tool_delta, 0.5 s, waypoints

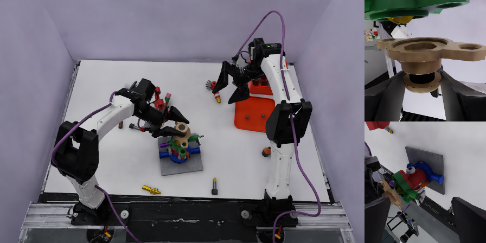R 161 769 576, -66 75 4, 75 66 -6, 81. L 7 759 423, 81 54 -22, 30 -6 95, 44. Camera 965, 0 86 51, 100 0 0

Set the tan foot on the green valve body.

R500500500501500499501 L513485504504495496456
